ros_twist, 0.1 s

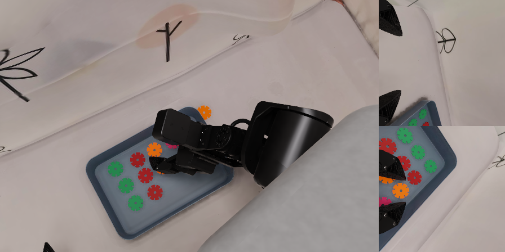R 337 51 31, 40 48 -78, 77 -64 0, 39. L 267 340 97, 78 -22 -58, -28 -96 0, 92. Camera 156 62 880, 22 -10 -97, -43 -90 0

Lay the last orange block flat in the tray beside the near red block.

right_twist: {linear: {x: 0.047, y: -0.132, z: 0.144}, angular: {x: -0.37, y: 0.21, z: 0.77}}
right_gripper: {position: 0.040}
left_twist: {linear: {x: 0.000, y: 0.000, z: 0.000}, angular: {x: 0.00, y: 0.00, z: 0.00}}
left_gripper: {position: 0.092}
